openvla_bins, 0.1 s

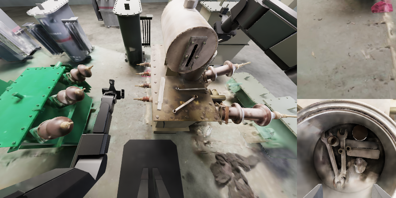R 360 -328 483, -11 11 99, 99 -2 11, 43. L -253 -67 643, -12 -44 89, 99 6 16, 99. Base. Camera 497, 1 -51 -86

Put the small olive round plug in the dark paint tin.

126 127 122 130 127 128 111 128 128 128 128 128 128 252 128 128 128
